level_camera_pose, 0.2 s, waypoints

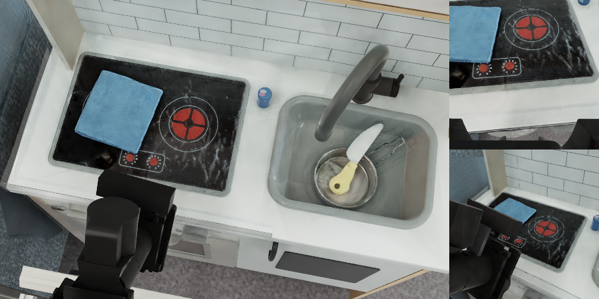R -116 854 167, 17 72 67, 96 3 -27, 41. Camera 905, 0 95 33, 100 0 0
R471714292517572567596503473041

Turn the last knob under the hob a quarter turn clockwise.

R477714288504575566598511481042
